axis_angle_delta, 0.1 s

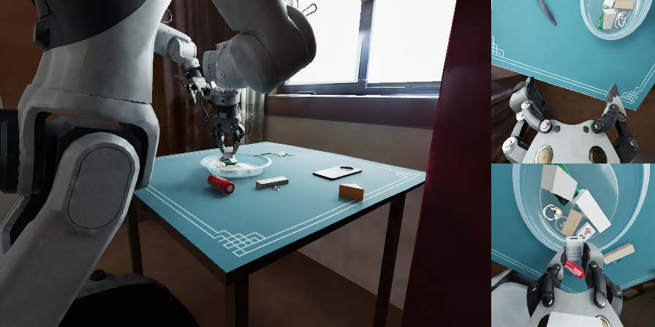R 288 15 81, 15 14 -98, 68 -73 0, 30. L 399 325 202, 15 -45 -88, -95 -32 0, 120. Camera -192 -656 259, 61 75 -25, 78 -63 0

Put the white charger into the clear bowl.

right position: 0.3 2.4 -1.6; rotation: 0.05 0.02 1.00 1.3; gripper: 0.0
left rotation: -0.87 0.27 -0.40 0.1; gripper: 12.1
